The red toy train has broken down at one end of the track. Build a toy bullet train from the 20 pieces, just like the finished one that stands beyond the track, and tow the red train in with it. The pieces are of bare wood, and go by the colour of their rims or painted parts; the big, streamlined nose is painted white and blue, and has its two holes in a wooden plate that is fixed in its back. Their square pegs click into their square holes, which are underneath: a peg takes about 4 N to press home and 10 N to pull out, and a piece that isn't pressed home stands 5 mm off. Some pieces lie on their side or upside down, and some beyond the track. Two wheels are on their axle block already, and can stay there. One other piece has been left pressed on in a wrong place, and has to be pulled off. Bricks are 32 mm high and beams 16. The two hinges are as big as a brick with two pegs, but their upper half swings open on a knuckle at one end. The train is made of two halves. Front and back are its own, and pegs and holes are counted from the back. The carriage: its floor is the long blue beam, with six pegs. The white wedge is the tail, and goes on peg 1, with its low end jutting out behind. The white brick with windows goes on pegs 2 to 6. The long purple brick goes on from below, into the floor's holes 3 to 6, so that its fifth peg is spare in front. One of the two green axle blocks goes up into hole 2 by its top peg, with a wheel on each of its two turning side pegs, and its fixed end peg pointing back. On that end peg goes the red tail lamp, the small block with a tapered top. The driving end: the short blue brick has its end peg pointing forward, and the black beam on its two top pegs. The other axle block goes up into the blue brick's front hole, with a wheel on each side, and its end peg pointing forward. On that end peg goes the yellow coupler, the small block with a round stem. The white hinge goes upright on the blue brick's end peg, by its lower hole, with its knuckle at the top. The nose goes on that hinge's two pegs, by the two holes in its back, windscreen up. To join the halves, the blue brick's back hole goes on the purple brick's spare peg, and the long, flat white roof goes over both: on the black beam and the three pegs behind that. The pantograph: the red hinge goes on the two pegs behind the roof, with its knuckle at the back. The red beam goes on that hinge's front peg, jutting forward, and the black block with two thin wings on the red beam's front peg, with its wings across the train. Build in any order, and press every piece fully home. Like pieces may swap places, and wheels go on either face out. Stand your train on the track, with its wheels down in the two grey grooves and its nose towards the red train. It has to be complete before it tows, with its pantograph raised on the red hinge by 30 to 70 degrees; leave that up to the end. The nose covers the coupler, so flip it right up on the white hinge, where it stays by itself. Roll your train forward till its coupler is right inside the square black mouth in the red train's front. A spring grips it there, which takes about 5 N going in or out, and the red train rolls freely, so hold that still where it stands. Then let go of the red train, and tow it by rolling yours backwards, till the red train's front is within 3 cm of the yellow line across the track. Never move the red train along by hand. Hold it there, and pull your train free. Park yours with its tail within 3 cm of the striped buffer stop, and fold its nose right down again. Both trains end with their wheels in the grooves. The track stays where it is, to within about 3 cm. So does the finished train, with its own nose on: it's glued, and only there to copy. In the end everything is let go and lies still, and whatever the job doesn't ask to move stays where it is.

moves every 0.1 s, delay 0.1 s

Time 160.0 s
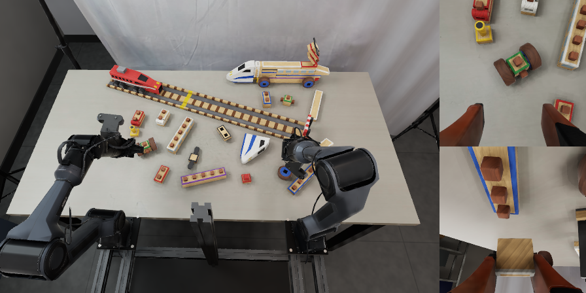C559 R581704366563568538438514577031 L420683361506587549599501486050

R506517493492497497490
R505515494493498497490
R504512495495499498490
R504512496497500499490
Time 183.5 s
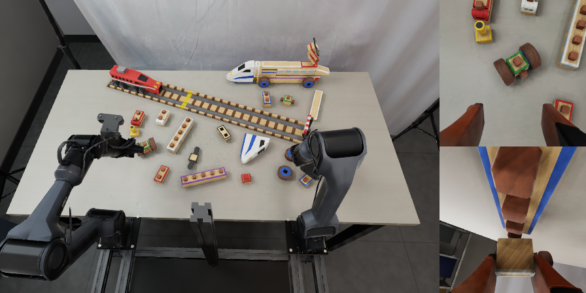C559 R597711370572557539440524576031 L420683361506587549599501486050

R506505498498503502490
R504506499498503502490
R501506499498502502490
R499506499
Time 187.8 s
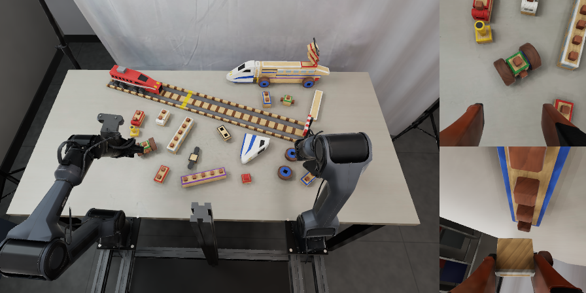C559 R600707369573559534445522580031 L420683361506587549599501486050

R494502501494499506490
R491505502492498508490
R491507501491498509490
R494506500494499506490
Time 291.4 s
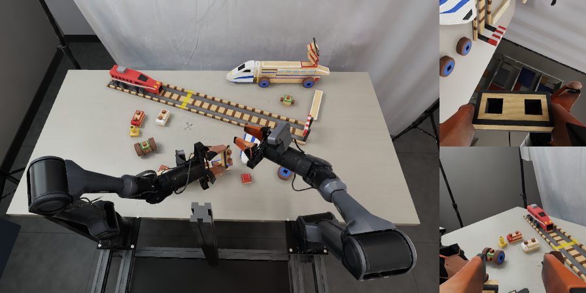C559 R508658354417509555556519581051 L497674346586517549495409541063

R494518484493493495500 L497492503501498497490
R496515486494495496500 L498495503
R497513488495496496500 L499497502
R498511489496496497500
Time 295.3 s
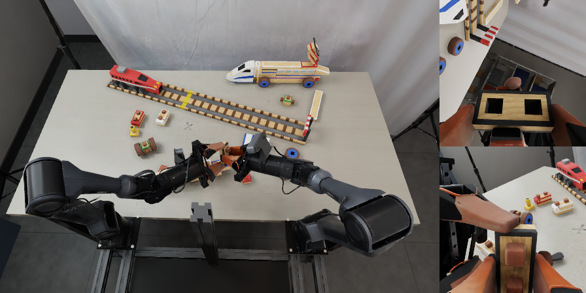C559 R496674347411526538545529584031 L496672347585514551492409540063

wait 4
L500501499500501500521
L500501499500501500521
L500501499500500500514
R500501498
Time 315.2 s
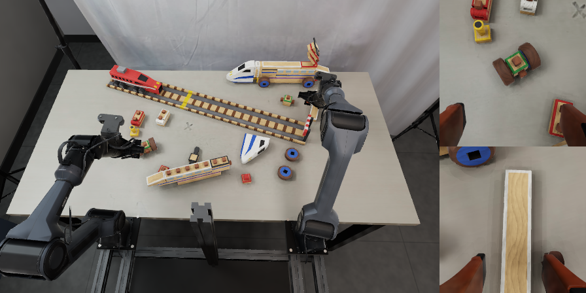C559 R592712424516588545594500466051 L420683361506587549599501486082

R502498504
R502498503
R501499502
hold
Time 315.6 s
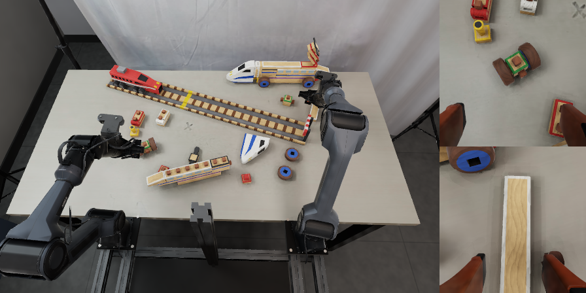C559 R593711425517587546594500466051 L420683361506587549599501486082

hold
hold
R502507504
R503513508
R504516509
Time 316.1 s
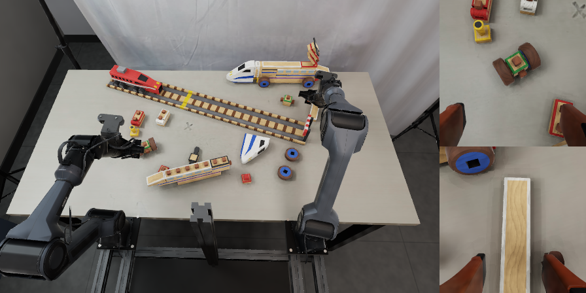C559 R593712426517587546594500466051 L420683361506587549599501486082

R503515508
R503511506
R502507505
R501506505
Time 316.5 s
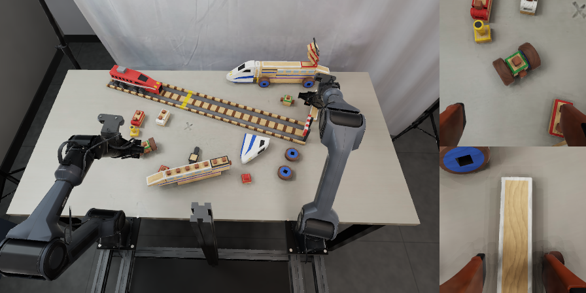C559 R594718428517587546594500466051 L420683361506587549599501486082

R501506505
R501507505
R501506504
R501504502
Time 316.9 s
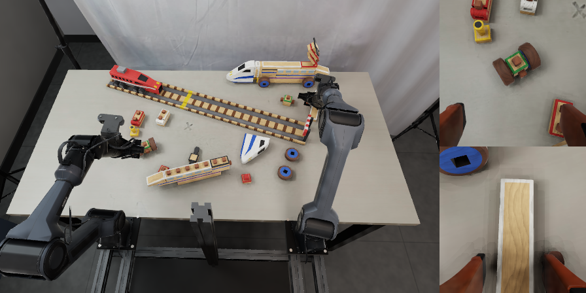C559 R595720430517587546594500466051 L420683361506587549599501486082

R501502501
hold
hold
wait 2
R499500500500500500467
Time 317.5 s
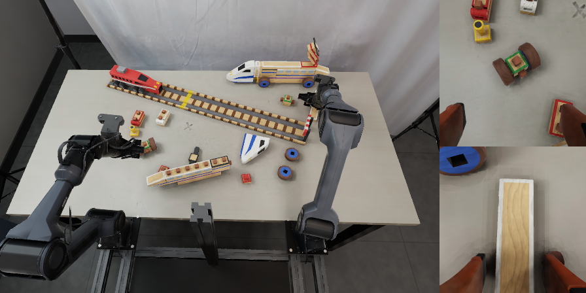C559 R595721430517587546594500466051 L420683361506587549599501486082

R499500501500500500467
R499500501500500500481
R500500500500500500487
R499500500500500500487
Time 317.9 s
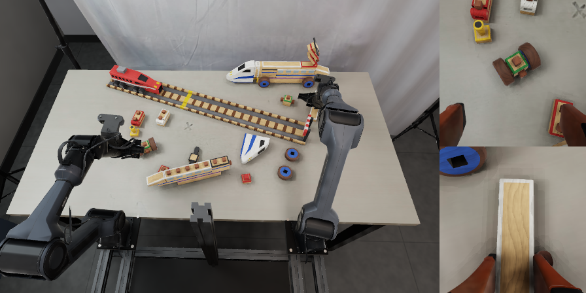C559 R595721430517587546594500466031 L420683361506587549599501486082

R499500500500500500487
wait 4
R500489500
R501478500
R511461503505500498490
R521446507509501495490
R531438509514501493490
R538435510515501491490
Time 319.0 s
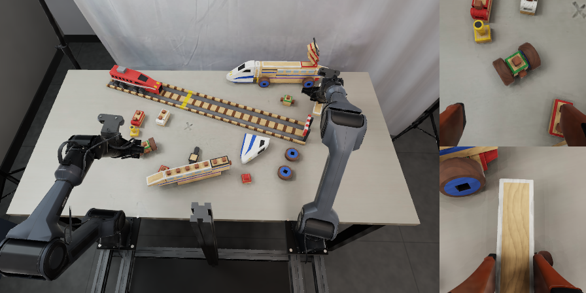C559 R598710432520584551594499465031 L420683361506587549599501486082

R540434509516501489490
R541433509517501488490
R539431507517501488490
R538430505517501488490
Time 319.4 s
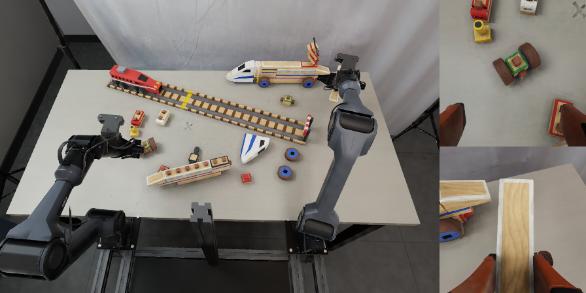C559 R611691435529572563593495463031 L420683361506587549599501486082

R537429503517501487490
R536428501517501486490
R535428498517501486490
R534427496516501485490
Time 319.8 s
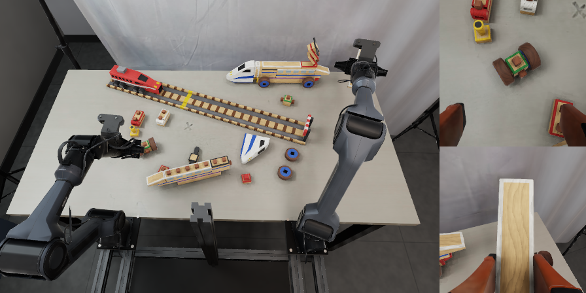C559 R623671436539556573591489460031 L420683361506587549599501486082

R532426493516502485490
R531424492516502485490
R524423491516501484490
R519421490515500483490
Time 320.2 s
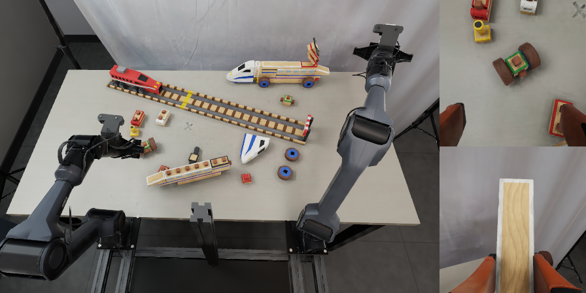C559 R633650435547537580588482456031 L420683361506587549599501486082

R497427494512497482490
R478431499509494481490
R464449504504491484490
R455464508501490486490
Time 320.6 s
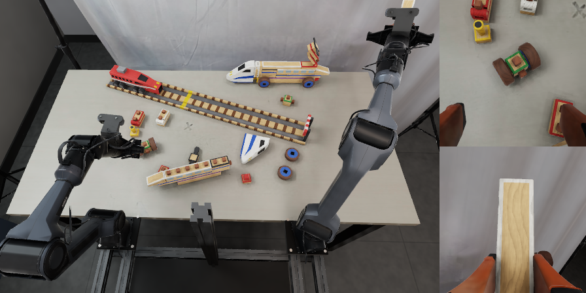C559 R634629434550519585585471456031 L420683361506587549599501486082

R452475509499490489490
R466484506500493494490
R467486504499494494490
R464487503498493493490
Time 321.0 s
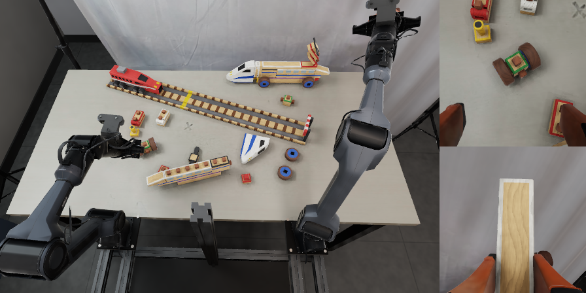C559 R620623438542515590586461466031 L420683361506587549599501486082

R458486503498492493490
R467489502498494494490
R466491501498493495490
R462492501498492494490
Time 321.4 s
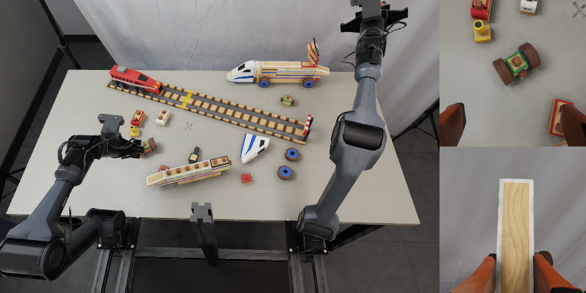C559 R609620440536514592585454474031 L420683361506587549599501486082

R458491500497492493490
R468493499498494495490
R465495499497493495490
R462495498497492494490
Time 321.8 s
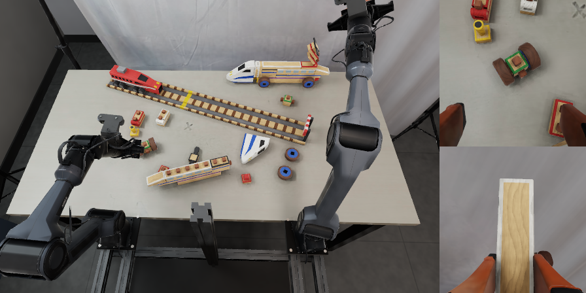C559 R598617442529514595584448482031 L420683361506587549599501486082

R457495497496491493490
R467496497497494495490
R465499496497493495490
R461501495497492495490
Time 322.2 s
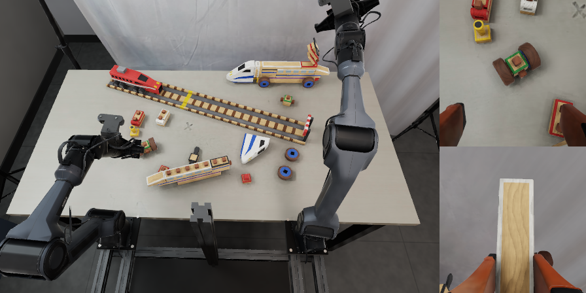C559 R586616442522515597581442491031 L420683361506587549599501486082

R457502494496491494490
R468501495496494496490
R467506494495493497490
R464511493494493497490
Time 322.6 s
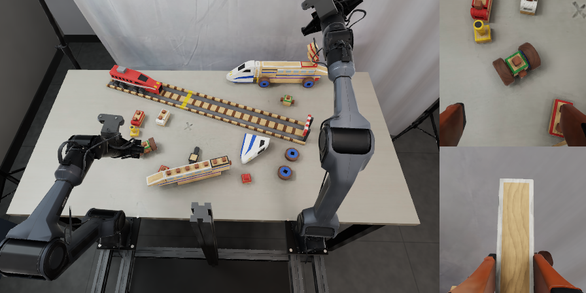C559 R574617442514517597577437500031 L420683361506587549599501486082

R460514492493491496490
R470510494495494498490
R470514493494493498490
R467517491493493499490
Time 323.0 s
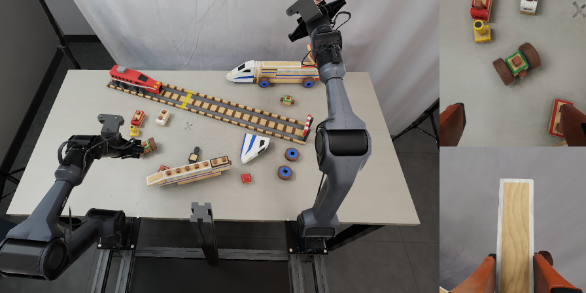C559 R563620441507523597575434510031 L420683361506587549599501486082

R463522489491492498490
R472516491493494499490
R471517490493493498490
R469519488492493498490
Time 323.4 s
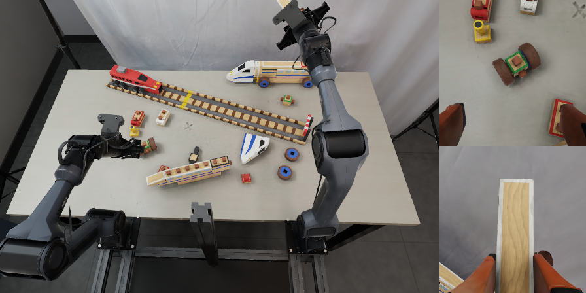C559 R553626439501530595572434521031 L420683361506587549599501486082

R465522486491492498490
R473517488493494499490
R472517487493493499490
R470519485493492498490
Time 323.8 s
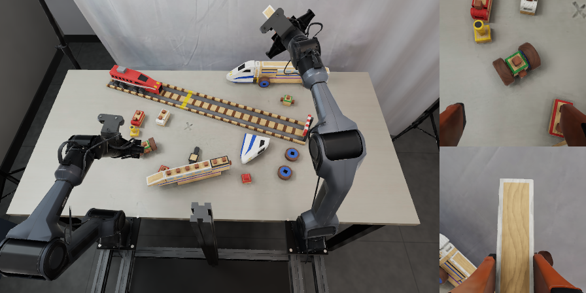C559 R543633437494538592568434531031 L420683361506587549599501486082

R466522482491491497490
R474517486493494498490
R473517484493493498490
R471519481493492498490
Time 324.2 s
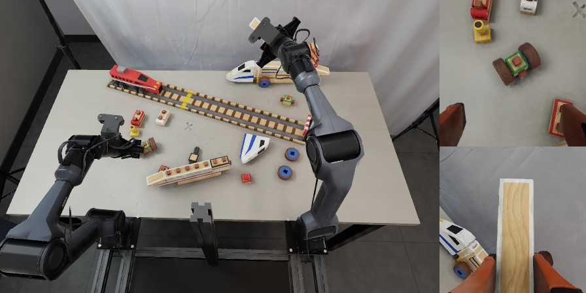C559 R534639433488545588563435542031 L420683361506587549599501486082

R468522479491491497490
R475517483493493498490
R474517481493493498490
R472519478493492497490
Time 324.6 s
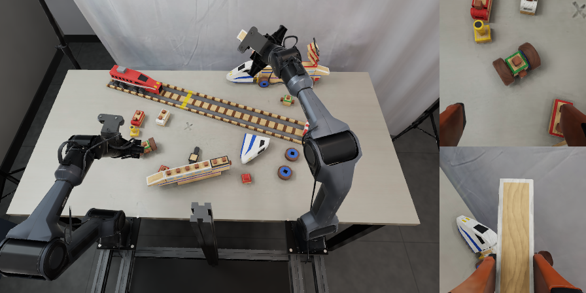C559 R525645428483552584558437551031 L420683361506587549599501486082

R469522475491491496490
R477517480493493497490
R476517478493492497490
R475519475493491497490
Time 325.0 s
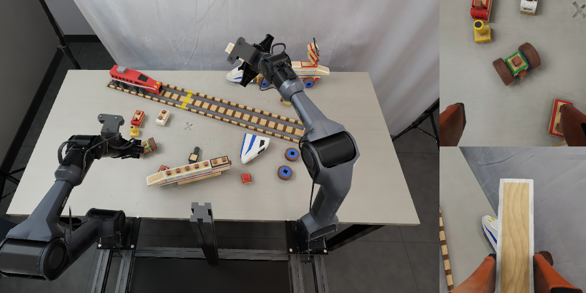C559 R516651423478559578551439561031 L420683361506587549599501486082

R472521472491490497490
R479516478493492498490
R478516475493492497490
R476518472493491496490
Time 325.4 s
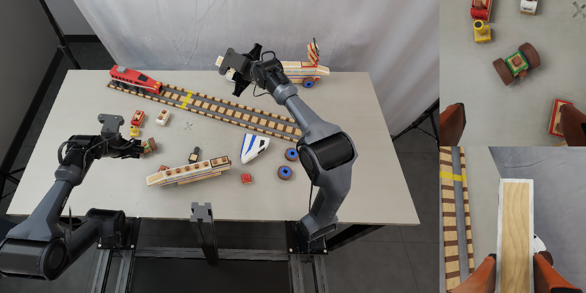C559 R509657416473565571543442569031 L420683361506587549599501486082

R474521468491490496490
R480516474493492497490
R481516473493492497490
R480517470493491496490
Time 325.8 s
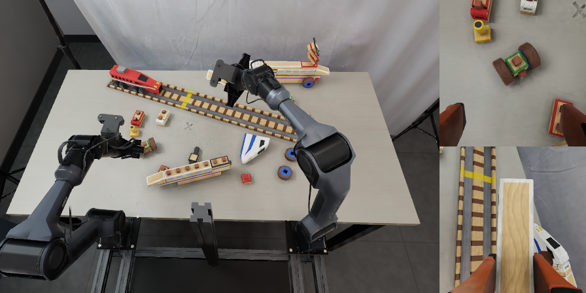C559 R501662409470571564534445577031 L420683361506587549599501486082

R477521465492489495490
R482516472493491497490
R483516470493491497490
R483517467492490496490
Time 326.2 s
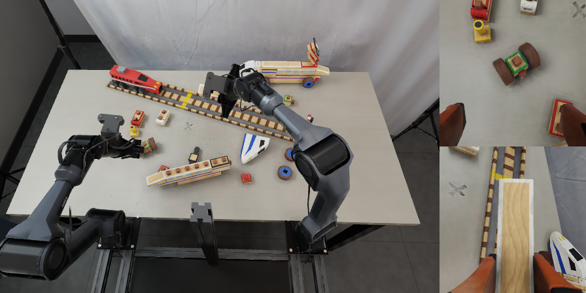C559 R495667401467576556524449583031 L420683361506587549599501486082

R481520462491489495490
R485515469493491496490
R486515467493491496490
R486516464493490496490
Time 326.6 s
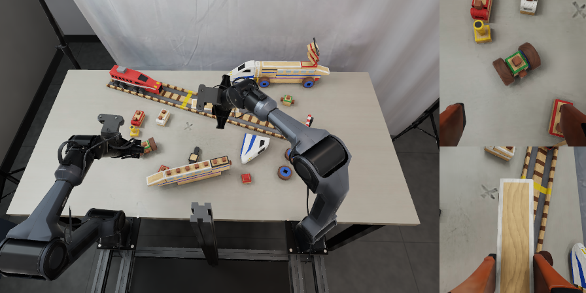C559 R489673392465581547512455588031 L420683361506587549599501486082

R484519459491488495490
R489514468493491496490
R489514466493491496490
R490516462492490495490
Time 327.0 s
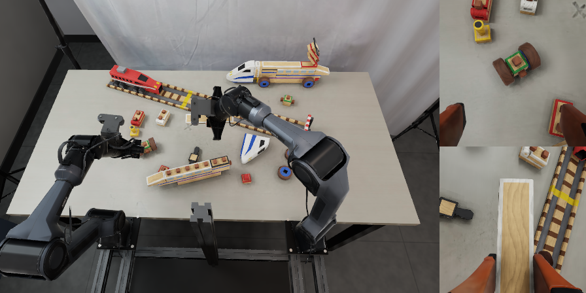C559 R484678382465586538501460592031 L420683361506587549599501486082

R489518457491488494490
R492514466493490496490
R493513466493490496490
R495512466493491496490
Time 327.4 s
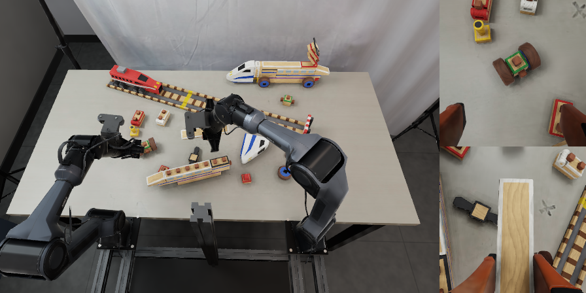C559 R480683372466590528489466594031 L420683361506587549599501486082

R496512466493491495490
R497511469494492496490
R498508475495493497490
R499509479495495498490
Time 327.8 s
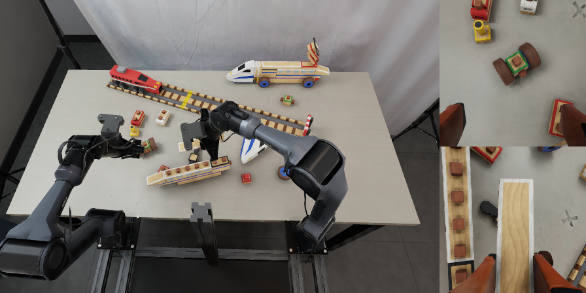C559 R478686364467592521480472594031 L420683361506587549599501486082

R500509483496496498490
R500509484496497498490
R500509486496497498490
R500509487497497499490
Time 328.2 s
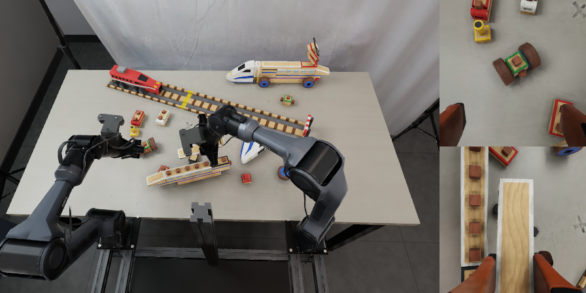C559 R477688360468593518476474593031 L420683361506587549599501486082

R500509487497497499490
R500510487497497499490
R499507490497498499490
R499504493
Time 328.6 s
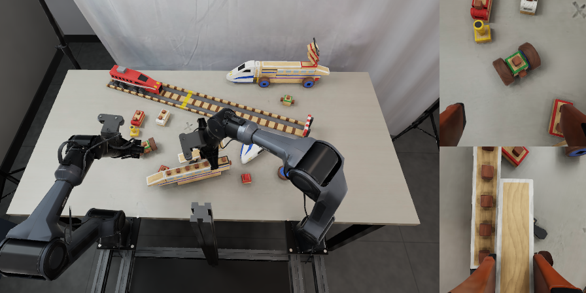C559 R478690358469594515473476593031 L420683361506587549599501486082

R499503494
R499503495
R499503495
R499503495
R500502495
R500502496
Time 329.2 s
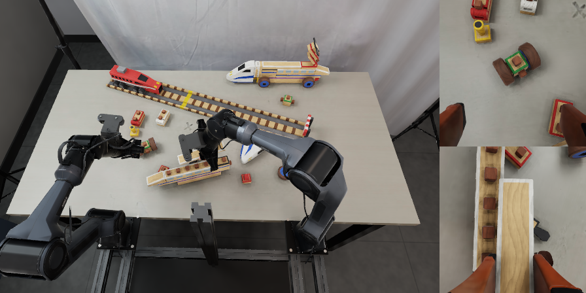C559 R477691357469594514473477593031 L420683361506587549599501486082

R501502497
R501501498
R502501499
hold
